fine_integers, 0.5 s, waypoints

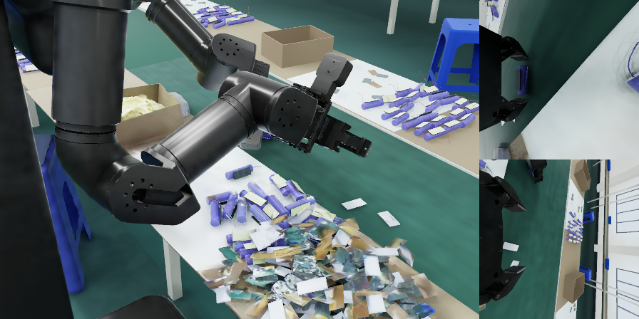R 465 -220 135, 80 14 -58, 17 -99 -1, 107. L 492 98 6, 34 35 -87, -71 71 0, 83. Camera -246 -875 655, 49 71 -51, 82 -57 0
46481,-22012,13525,-27111,-2212,-14014,10740,49244,9783,624,-10196,24584,2687,8293

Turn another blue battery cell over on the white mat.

42055,-15475,11820,-25494,-5882,-13216,10740,49042,10232,3179,-12824,24580,2726,8336
